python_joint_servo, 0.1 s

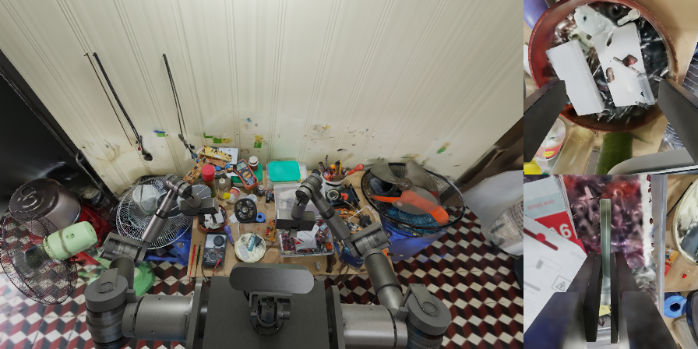R joints 153 -90 -129 -80 52 128 -124, 384 -112 173, -8 4 -100, 0 100 4, 4. L joints 38 68 121 85 -46 -111 -37, 483 275 104, 14 -12 -98, -8 99 -13, 56. Camera -84 26 1330, 55 0 -83, 4 -100 3
right.servo_j([2.677, -1.573, -2.257, -1.398, 0.909, 2.235, -2.173])
right.gripper.move(0.004)
left.servo_j([0.659, 1.191, 2.104, 1.480, -0.806, -1.931, -0.639])
left.gripper.move(0.056)

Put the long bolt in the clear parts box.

right.servo_j([2.644, -1.351, -2.212, -1.536, 0.950, 2.246, -2.346])
right.gripper.move(0.000)
